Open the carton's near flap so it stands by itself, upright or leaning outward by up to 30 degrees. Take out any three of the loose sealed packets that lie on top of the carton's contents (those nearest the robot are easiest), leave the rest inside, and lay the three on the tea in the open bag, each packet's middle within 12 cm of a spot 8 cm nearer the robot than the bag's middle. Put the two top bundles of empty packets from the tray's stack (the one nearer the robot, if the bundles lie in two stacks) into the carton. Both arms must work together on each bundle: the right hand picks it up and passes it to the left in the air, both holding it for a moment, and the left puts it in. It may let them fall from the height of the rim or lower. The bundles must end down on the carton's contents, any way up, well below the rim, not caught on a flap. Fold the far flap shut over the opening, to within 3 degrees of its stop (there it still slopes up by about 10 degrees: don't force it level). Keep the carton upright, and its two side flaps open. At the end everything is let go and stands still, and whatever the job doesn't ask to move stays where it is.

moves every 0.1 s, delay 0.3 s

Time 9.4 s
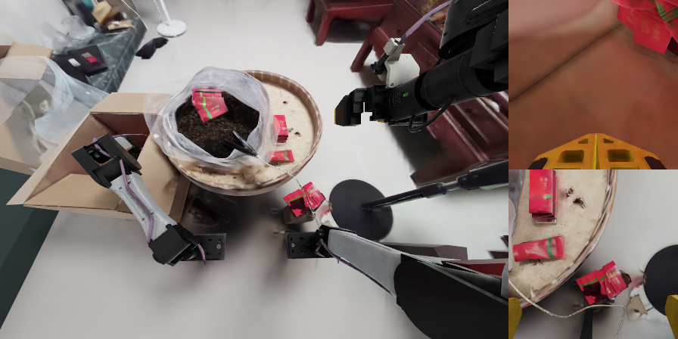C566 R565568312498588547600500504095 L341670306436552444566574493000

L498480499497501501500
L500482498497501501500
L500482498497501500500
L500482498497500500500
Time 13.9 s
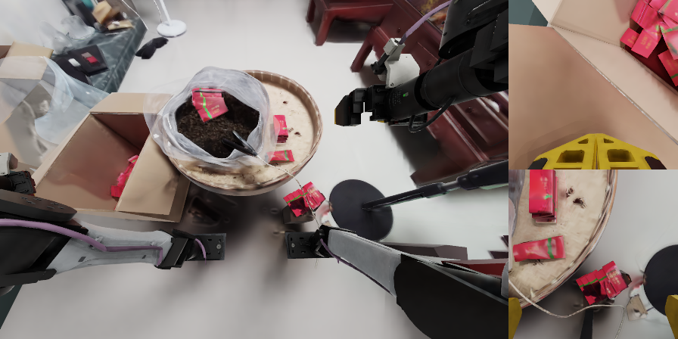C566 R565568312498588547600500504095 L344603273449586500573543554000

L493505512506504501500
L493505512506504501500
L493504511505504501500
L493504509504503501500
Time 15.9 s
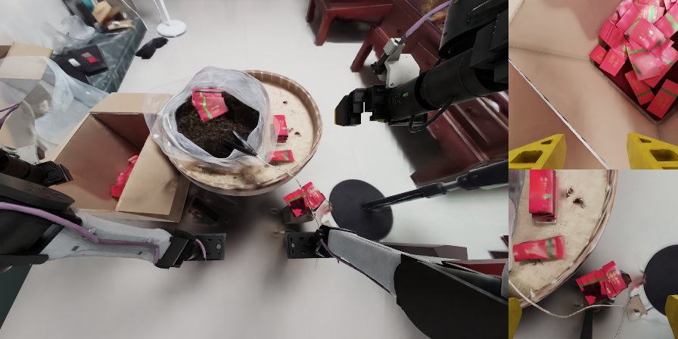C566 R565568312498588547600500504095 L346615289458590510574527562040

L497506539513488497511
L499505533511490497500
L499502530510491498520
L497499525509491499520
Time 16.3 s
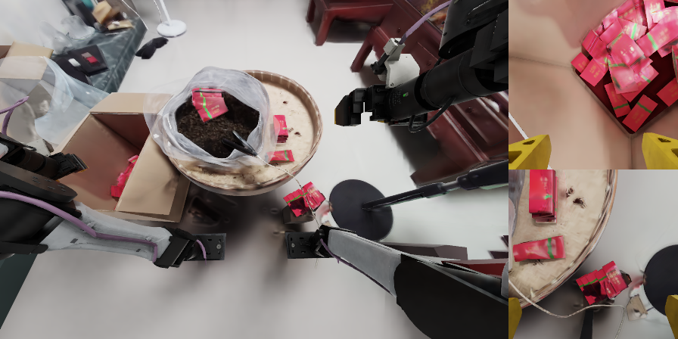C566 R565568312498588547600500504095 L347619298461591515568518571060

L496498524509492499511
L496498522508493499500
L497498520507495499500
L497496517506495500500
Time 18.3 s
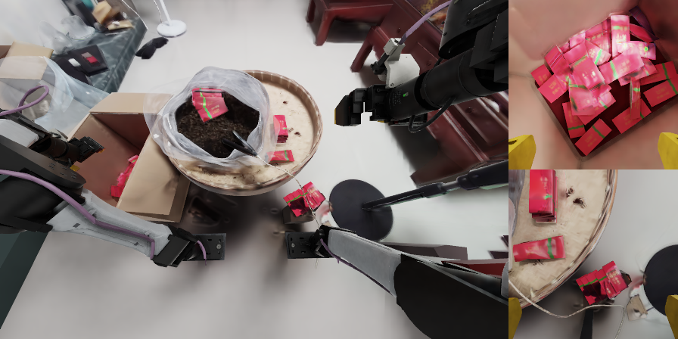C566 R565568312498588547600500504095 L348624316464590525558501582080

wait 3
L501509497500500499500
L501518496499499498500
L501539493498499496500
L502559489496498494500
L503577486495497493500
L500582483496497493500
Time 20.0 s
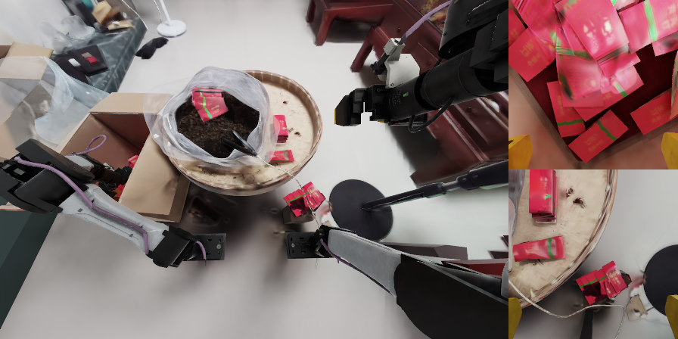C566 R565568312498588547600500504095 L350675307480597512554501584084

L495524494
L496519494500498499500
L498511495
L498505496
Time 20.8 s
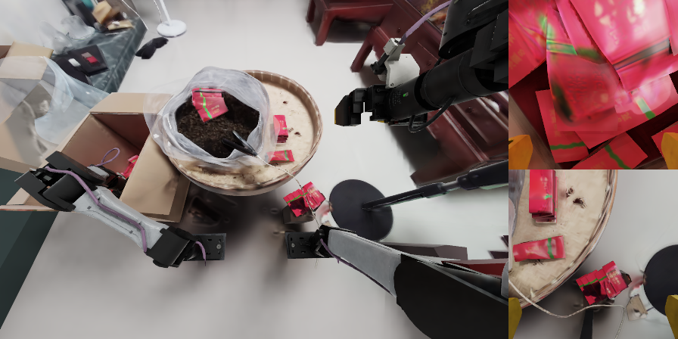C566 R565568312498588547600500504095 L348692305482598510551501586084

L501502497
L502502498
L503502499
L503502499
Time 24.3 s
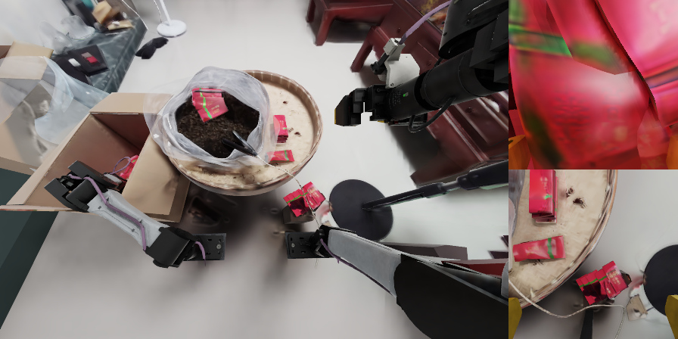C566 R565568312498588547600500504095 L348710304484598509550500586084

L494500500
L495500500
L495500500
L495500500
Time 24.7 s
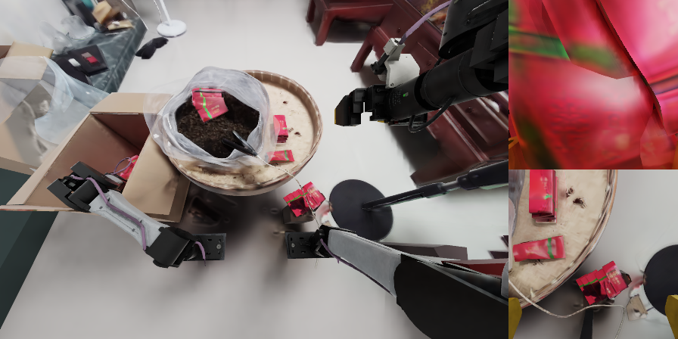C566 R565568312498588547600500504095 L348711304483598509550500586084

L497500499
hold
hold
L500500499500501500495
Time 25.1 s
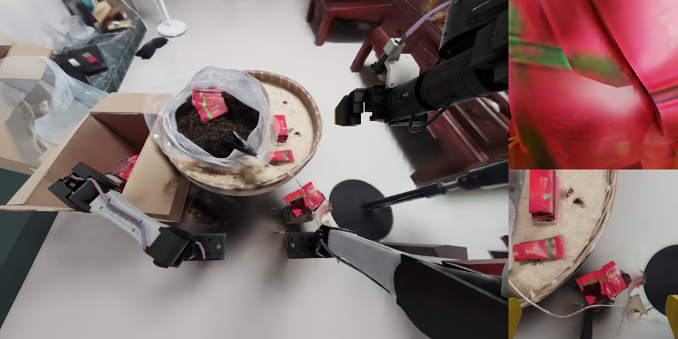C566 R565568312498588547600500504095 L347711304483598510550500587084

L500500499500501500495
L500500499500501500491
L500500499499500500491
L501500499499500500491
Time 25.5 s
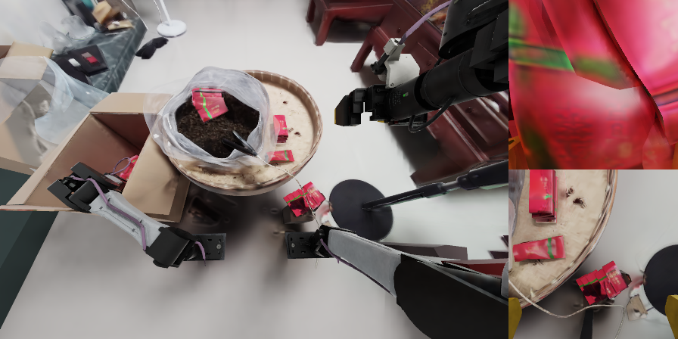C566 R565568312498588547600500504095 L346711304483598510550500586082

L500500498499500500491
L500500498499499500491
L500500497499499500491
L500500497498499500491
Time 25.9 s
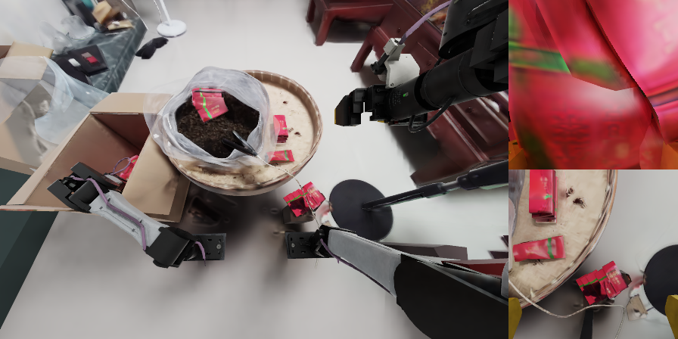C566 R565568312498588547600500504095 L346711305483598511551499586069

L500501497498499500491
L501501498498500500491
L501501499498500500491
L502501500499500500491
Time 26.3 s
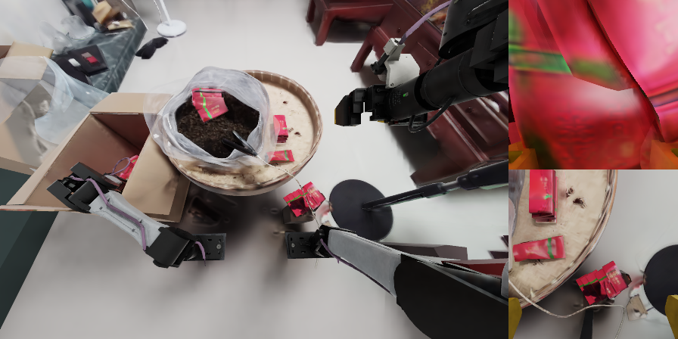C566 R565568312498588547600500504095 L346711304483598512551499586058

L502501500499500500491
L502501500499500500495
L502501500499500500495
L502501500499500500495
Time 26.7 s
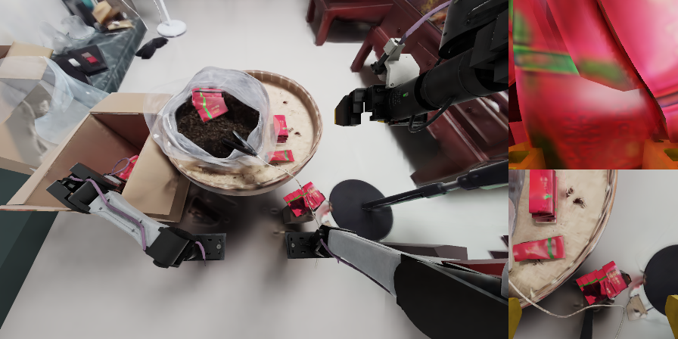C566 R565568312498588547600500504095 L346711304483598511550499586052

L502501499499500500506
hold
hold
hold
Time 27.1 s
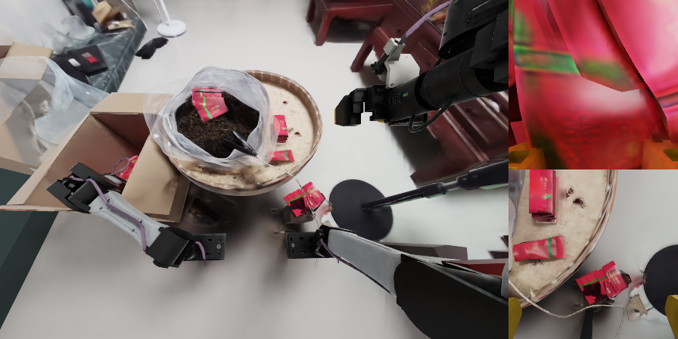C566 R565568312498588547600500504095 L346711304482598510550500586052

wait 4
L509498495
L517495491
L524489488
L532484484499500496500
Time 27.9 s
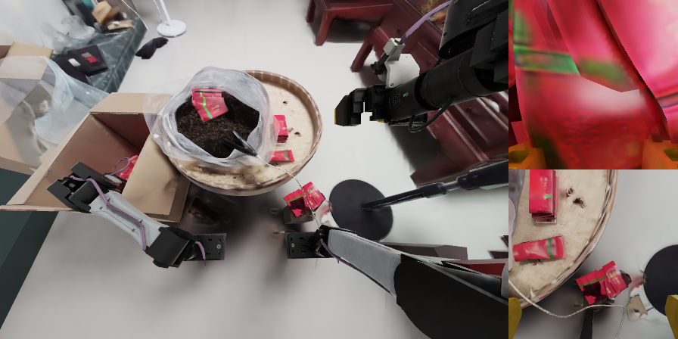C566 R565568312498588547600500504095 L346711304481598510550501586052

L529473487499499494500
L524463493500499493500
L504448505503499498500
L487432515506500503500
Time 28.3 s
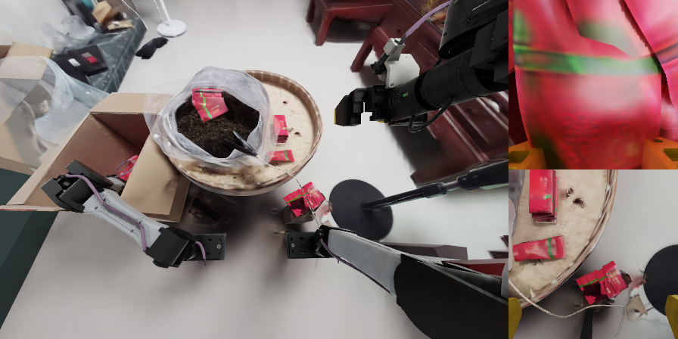C566 R565568312498588547600500504095 L352709299479597509551503586052

L482422519507500505500
L485420518507500504500
L492417515506500502500
L498415513505501501500
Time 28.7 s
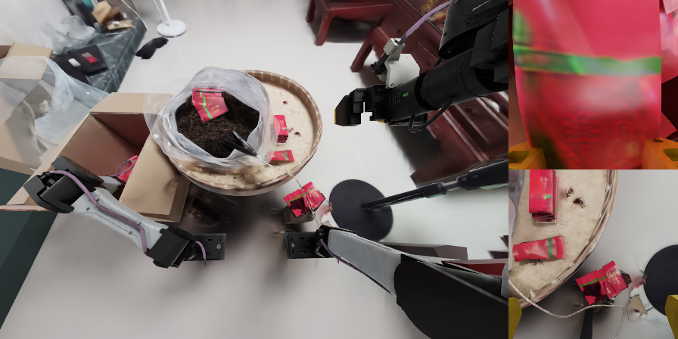C566 R565568312498588547600500504095 L359699295485599505551503586052

L502413512505503500500
L504412513505504500500
L506414512505506500500
L509416512505507499500
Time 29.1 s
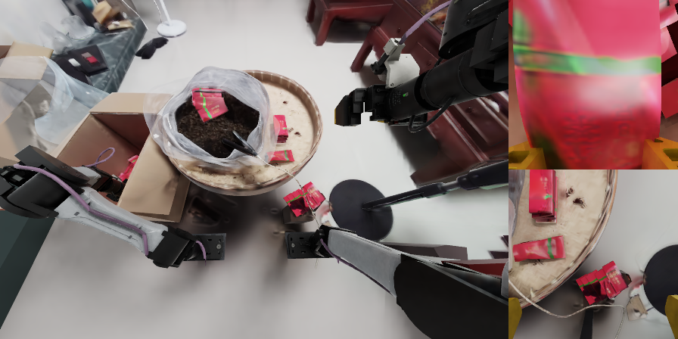C566 R565568312498588547600500504095 L356677297482598507551503586052

L510411513505509499500
L510404516506511500500
L520402521507514501500
L532403524507516501500
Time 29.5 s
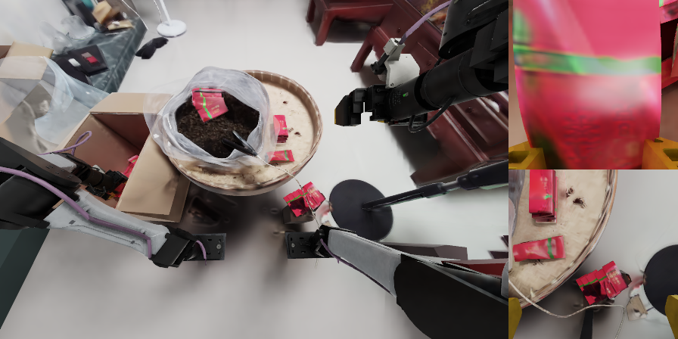C566 R565568312498588547600500504095 L358655297482598507553504585052

L552417528507519500500
L565428532508521499500
L574439534508522499500
L579447533508522499500
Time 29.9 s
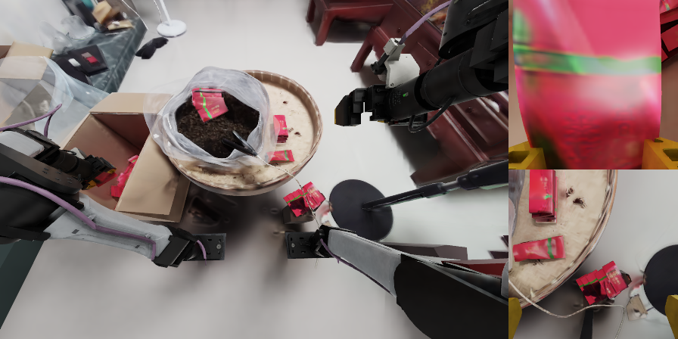C566 R565568312498588547600500504095 L363630301481598510562504578052

L579452531508522499500
L578453531508522499500
L578457530508521499500
L580462530508520499500
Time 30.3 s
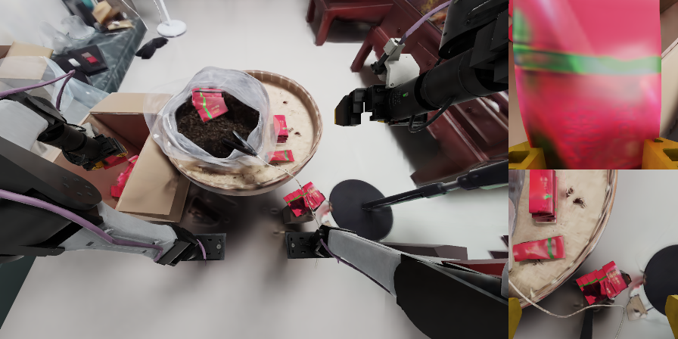C566 R565568312498588547600500504095 L385613311483597517579503562052

L582472529508519498500
L583480527508518498500
L581491525508517498500
L578498525508516499500
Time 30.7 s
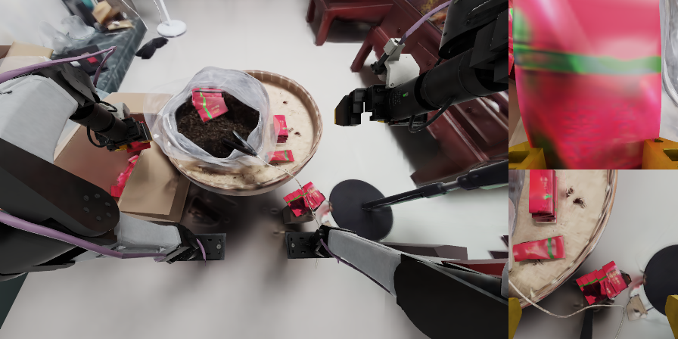C566 R565568312498588547600500504095 L410604320487596523592503540052

L569500525510514499500
L562498526511512499500
L550498525511509498500
L542499524511507498500
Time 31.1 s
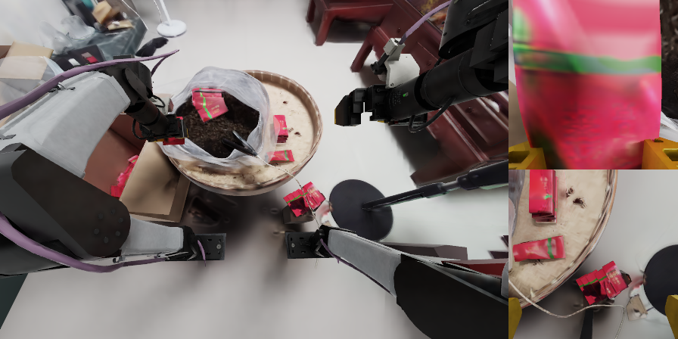C566 R565568312498588547600500504095 L437606325494597525599502517052

L532509521509504497500
L526516518507503497500
L517521515507502497500
L512521514507501497500
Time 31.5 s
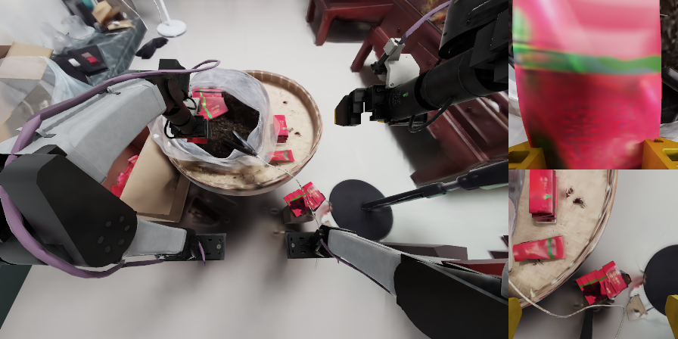C566 R565568312498588547600500504095 L453610329496595530600503504052

L507515514508500497500
L506509516508500496500
L507499516508500496500
L507493515508500496500
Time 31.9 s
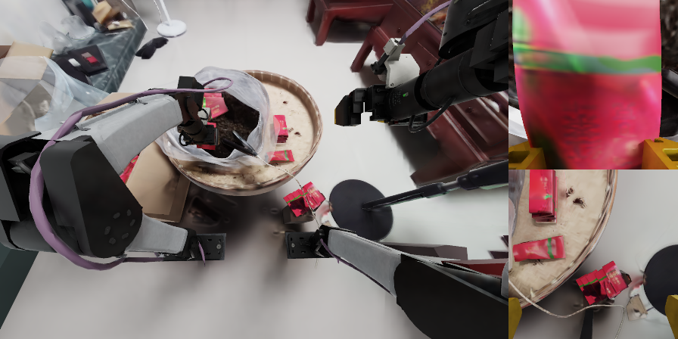C566 R565568312498588547600500504095 L457620329496596528600504502052

L507490513507500496500
L507491510506501496500
L506491509505501496500
L506491508505501496500
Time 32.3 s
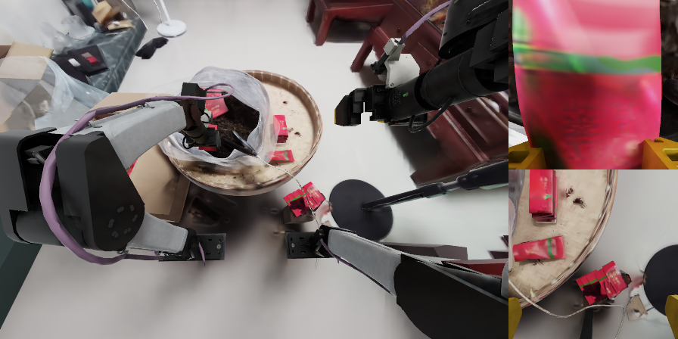C566 R565568312498588547600500504095 L457624331496595531600504503052

L506492507504501497500
L506492505504501497500
L504493504503500498500
L503493503503500498500
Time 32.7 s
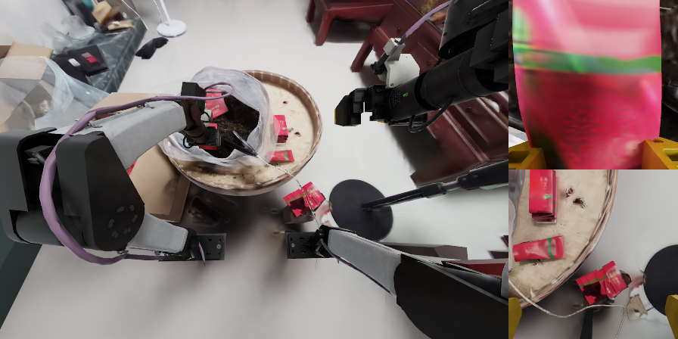C566 R565568312498588547600500504095 L458623332497595532600503503052

L502494502
L501494501
L500496501
hold
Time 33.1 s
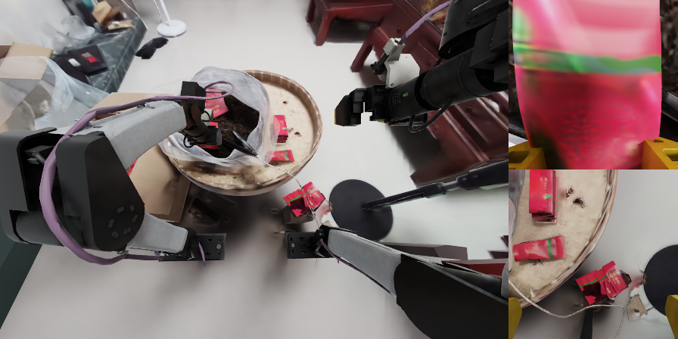C566 R565568312498588547600500504095 L458623333498594534600501502052

hold
hold
L500507500
L500513500
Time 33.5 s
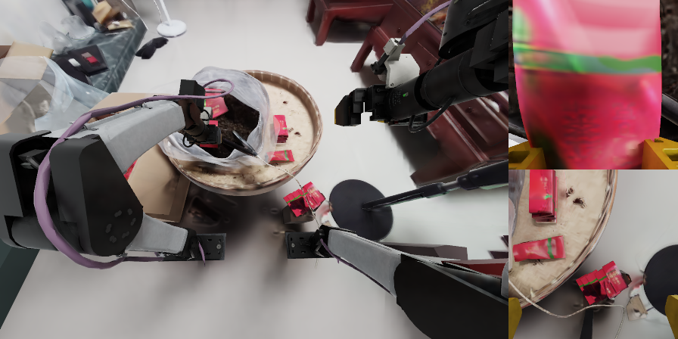C566 R565568312498588547600500504095 L459621333499593536600500502052

L500518499
L500517498
L500516498
L500516499
L500519498
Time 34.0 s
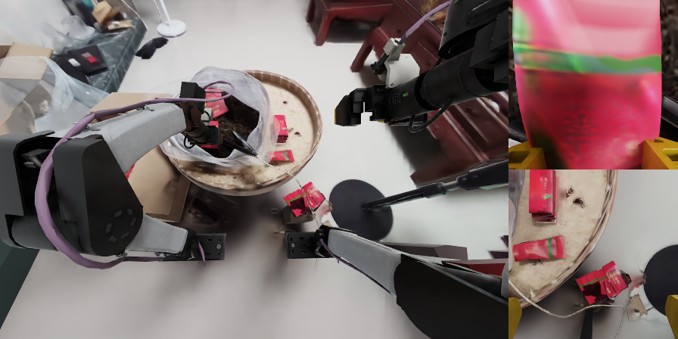C566 R565568312498588547600500504095 L459623333499593537600500502052

L500520497497500501500
L500521498497500501500
L500521497496500500500
L499518497496500500500
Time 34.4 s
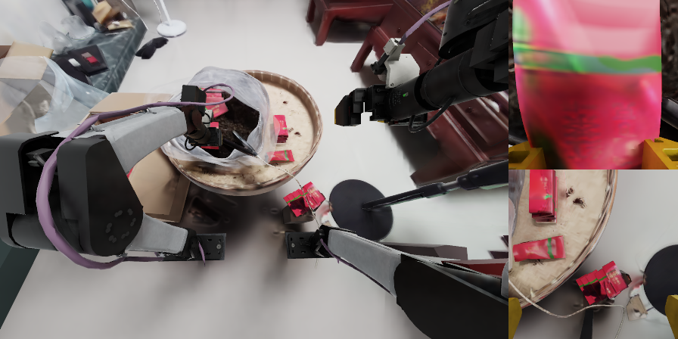C566 R565568312498588547600500504095 L459625333499592538600500502052

L499515497496500500500
L498513497497500501500
L498513496496500501500
L498514496496500501500
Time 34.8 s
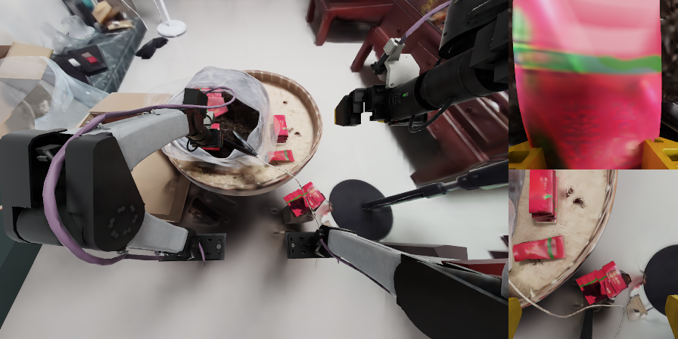C566 R565568312498588547600500504095 L459627334499592538600500502052

L498514495496500500500
L499512496496500500500
L499507497
L500502499
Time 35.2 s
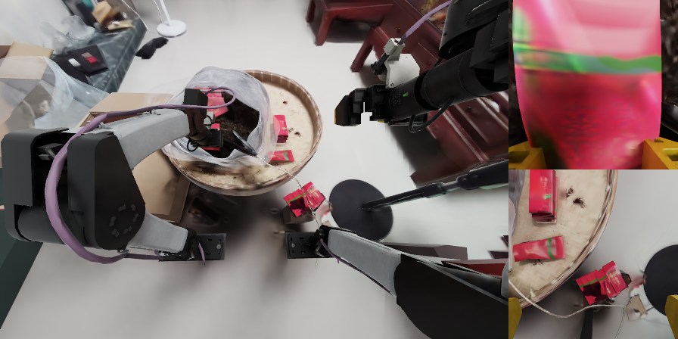C566 R565568312498588547600500504095 L459628334499593538600500502052

hold
hold
hold
L500499500500500500519
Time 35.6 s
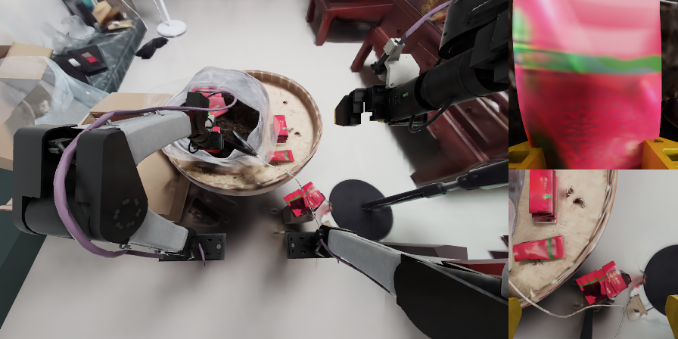C566 R565568312498588547600500504095 L459630333499594535600500502052

L500499500500500500519
L500499500500500500511
L497499500
L497499500
L497499500
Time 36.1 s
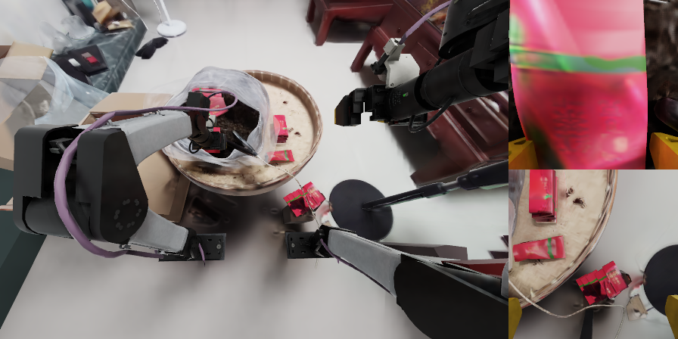C566 R565568312498588547600500504095 L460630333501594535600499501069

L497499500
L497499500
L496489499
L496479499
L493461497
L493444497
L481441494504501500500
L470448488504501501500
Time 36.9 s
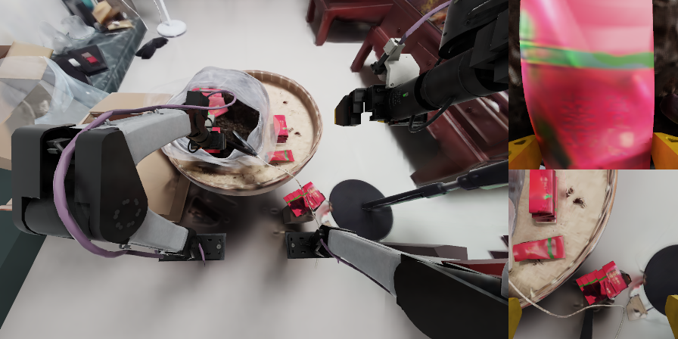C566 R565568312498588547600500504095 L459629332499594533600500502069

L451463478503501501500
L441471475502502500500
L434474476504503500500
L434475477506505500500
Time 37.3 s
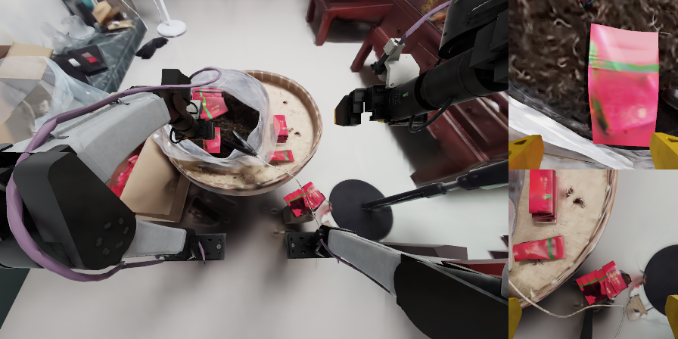C566 R565568312498588547600500504095 L450613332496593537600502506069

L436481479507508500500
L436484482509509500500
L436494485510510501500
L437503488510510501500
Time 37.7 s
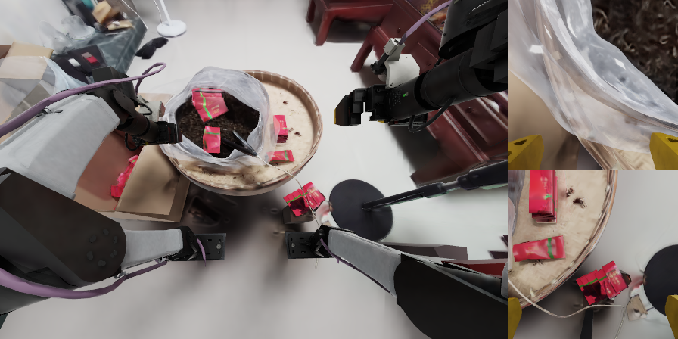C566 R565568312498588547600500504095 L423607323492592537599503514069

L437515491510510501506
L435520494511510502506
L432520496512509503506
L429517497513509505500
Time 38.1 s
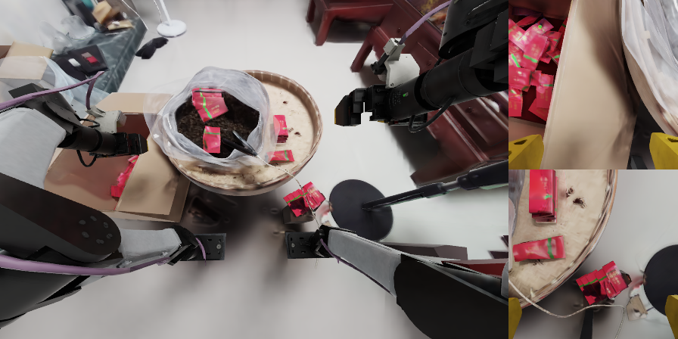C566 R565568312498588547600500504095 L399608313491591541599502516070

L430521503513509505500
L432527506513508505500
L443537517512508505500
L452544525511507504500
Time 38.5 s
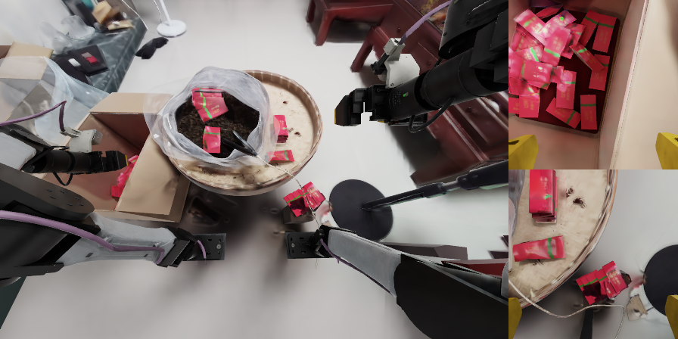C566 R565568312498588547600500504095 L375619306492590544599501516077

L463550537510506504500
L467553544510505505500
L470557548510504505500
L472559552510504504500
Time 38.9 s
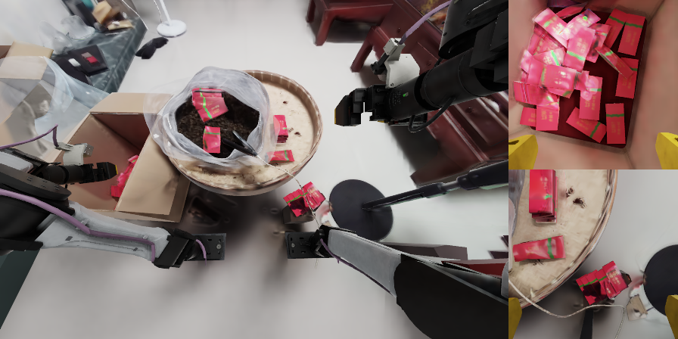C566 R565568312498588547600500504095 L357635306492588548599501515077

L473561550509503504500
L476561546509502503500
L481556539508502502500
L485552533507501502500
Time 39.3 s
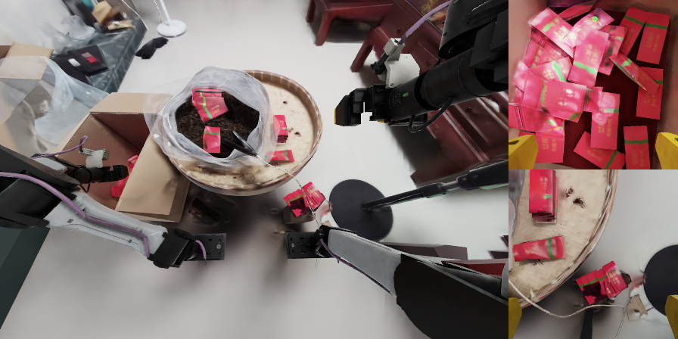C566 R565568312498588547600500504095 L348658316492586550599502512077

L490542529507501502500
L493535526506501501500
L495525523506502501500
L497518520505502501500
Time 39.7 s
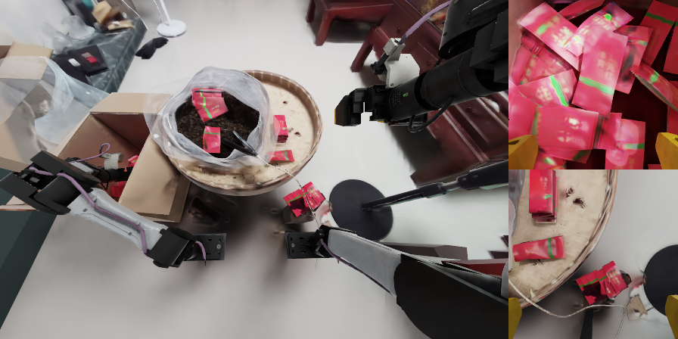C566 R565568312498588547600500504095 L342679324491585552599503512077

L500509516505502500500
L503504514505502500500
L504501513505502499500
L505501513504502499500
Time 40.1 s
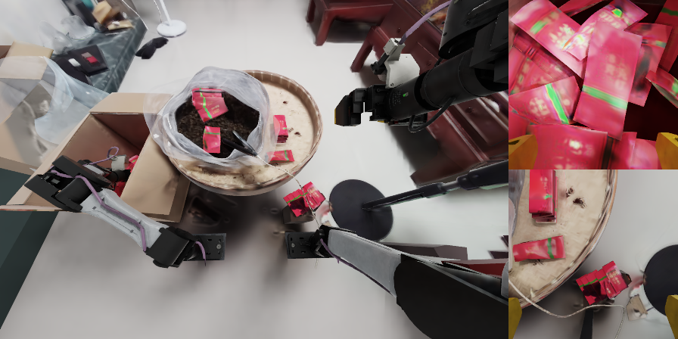C566 R565568312498588547600500504095 L339687327489584553599505513077

L505502512504502499500
L505502512504502499500
L506502511504502499500
L506502508503502499500
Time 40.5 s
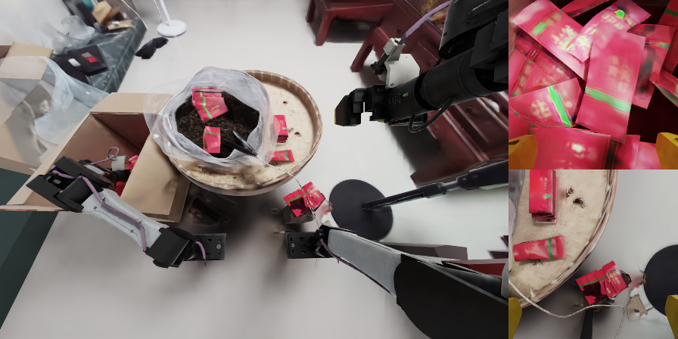C566 R565568312498588547600500504095 L339688327489584553599505513077

L503500504
hold
hold
hold
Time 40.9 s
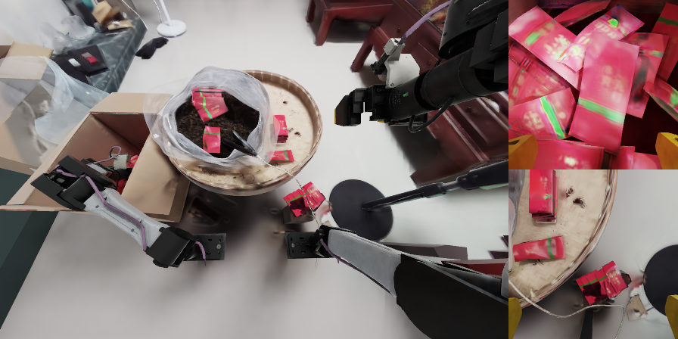C566 R565568312498588547600500504095 L340688330490583556599504511077

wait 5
L500515502
L500527504499499499500
L499527503
L500527504
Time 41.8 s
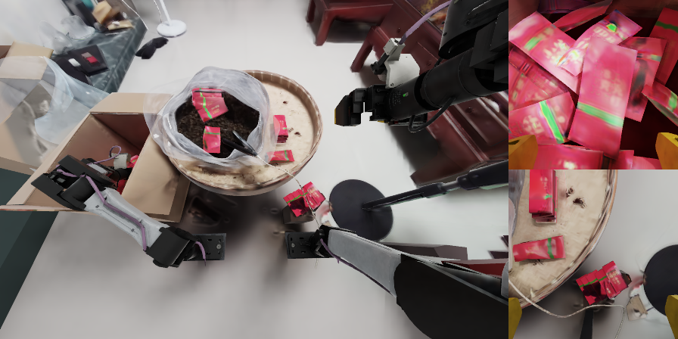C566 R565568312498588547600500504095 L340688331491582557599504511077

L497519507
L493513510501499503500
L494508507
L496508505
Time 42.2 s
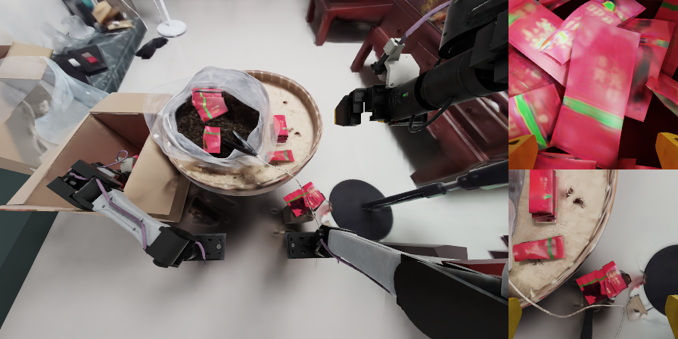C566 R565568312498588547600500504095 L341698331492583556599502511077

L494508505
L494507506
L495508506
L496508505
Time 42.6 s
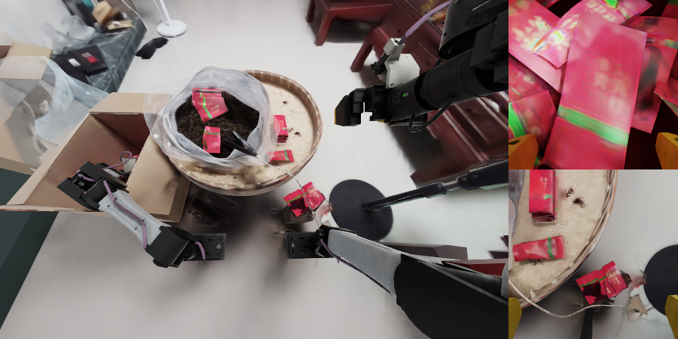C566 R565568312498588547600500504095 L341702332492582556599502512077

L496508505
L498508503
L499507501
L500505499
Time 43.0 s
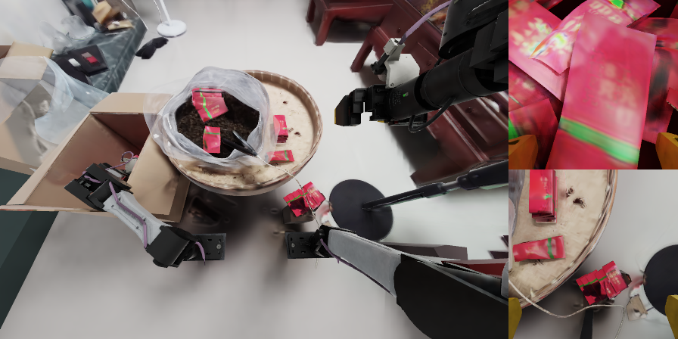C566 R565568312498588547600500504095 L340705334490581557599504511077

L501504498498498499500
L501504497497498499500
L501504497497498499500
L501504497497499499500
